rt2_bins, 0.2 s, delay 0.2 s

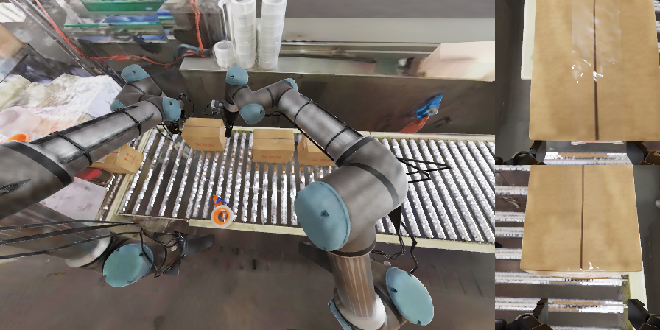R 609 187 122, 0 25 -97, 100 1 0, 88. L 609 434 119, -1 -16 -99, -100 0 1, 88. Camera 148 27 740, 39 6 -92, 8 -100 -4

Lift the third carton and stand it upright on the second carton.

0 128 128 128 128 128 128 0 128 127 128 128 128 128 0
